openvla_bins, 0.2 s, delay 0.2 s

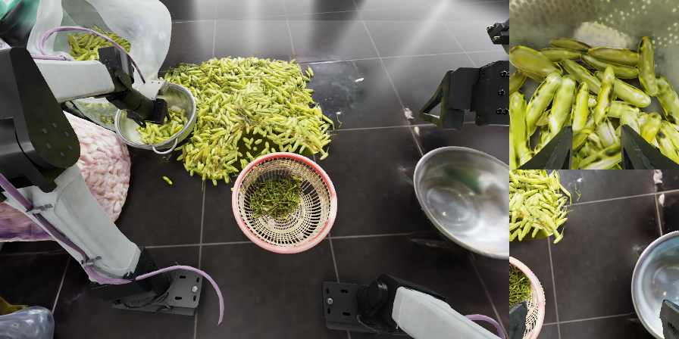R 299 -81 299, 5 -4 100, 100 6 -5, 90. L -291 -160 657, 11 8 99, 98 14 -13, 31. Camera 562, -4 -44 -90

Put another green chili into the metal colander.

128 128 128 128 128 128 255 137 139 106 141 119 113 91
